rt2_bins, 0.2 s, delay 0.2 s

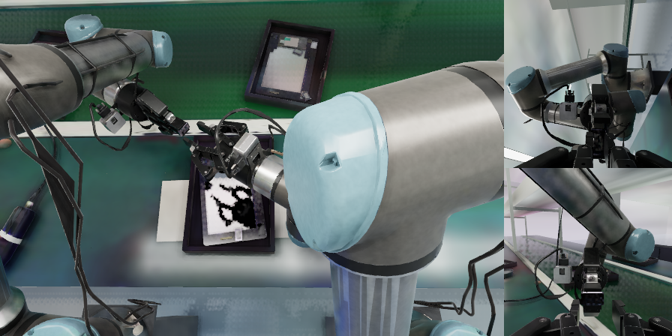R 405 126 198, 57 81 -17, 82 -57 0, 39. L 426 161 197, -57 -80 17, -9 -14 -99, 15. Camera 74 -14 779, 40 3 -91, 0 -100 -4

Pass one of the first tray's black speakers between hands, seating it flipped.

0 129 135 128 127 127 128 139 128 128 128 128 128 128 254
